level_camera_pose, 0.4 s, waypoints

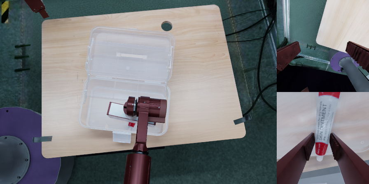R -19 926 131, 0 100 2, 98 0 -22, 29. L -372 799 551, 1 100 0, 42 -1 -91, 92. Camera 946, 0 97 25, 100 0 0
R495731283500600502598500478029 L407700388501600500542499409092

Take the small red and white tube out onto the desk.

R492731284501600508599500485024
